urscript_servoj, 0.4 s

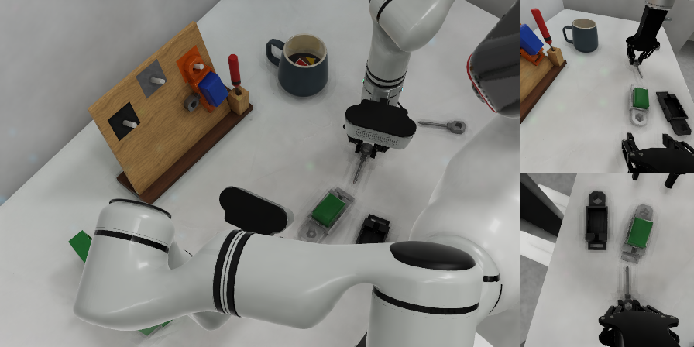R joints 52 93 30 84 62 -68 -223, 263 -140 33, 0 0 -100, 94 35 1, 20. L joints -65 -80 26 -86 -65 -21 169, 228 88 43, 2 -58 -81, -97 -21 12, 56. Camera -31 463 1079, 33 -37 -87, -75 -66 0
servoj([0.8989, 1.6308, 0.5194, 1.4677, 1.0782, -1.1852, -3.8934]) # right
rq_move(173) # right
servoj([-1.1325, -1.3990, 0.4501, -1.5003, -1.1293, -0.3669, 2.9514]) # left
rq_move(25) # left

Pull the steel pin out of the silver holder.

servoj([0.7552, 1.6152, 0.5350, 1.6182, 0.9500, -1.2331, -3.5756]) # right
rq_move(219) # right
servoj([-1.2041, -1.2809, 0.3975, -1.6753, -1.2260, -0.0935, 2.8116]) # left
